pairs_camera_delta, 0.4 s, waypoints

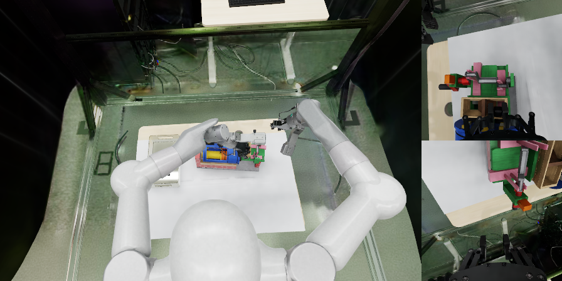R 298 -58 1142, -21 15 97, -97 -18 -18, 25. L 164 41 1129, 58 26 77, -3 96 -29, 12. Camera 1229, -2 -43 -90

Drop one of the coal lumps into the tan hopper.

R: position x=-2 y=-1 z=+0 rotation rx=+0.0 ry=+0.0 rz=-0.1 grip=+1 | L: position x=-1 y=+6 z=+14 rotation rx=-0.3 ry=+0.0 rz=-0.2 grip=-12
